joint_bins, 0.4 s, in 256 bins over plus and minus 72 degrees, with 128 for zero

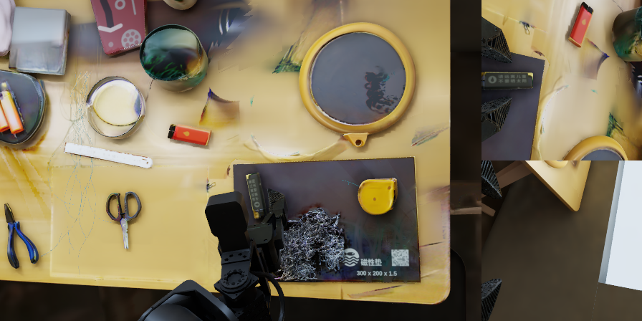R joints 16 -7 -40 -110 13 26 67, 375 -433 166, 75 32 -58, 39 -92 -1, 95. L joints 30 11 -17 -121 35 41 45, 276 151 18, 54 11 -84, 19 -98 0, 45. Camera 300 -2 863, 4 21 -98, 1 -98 -21

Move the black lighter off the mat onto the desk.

128 128 128 128 128 128 128 255 127 128 129 128 129 130 129 0
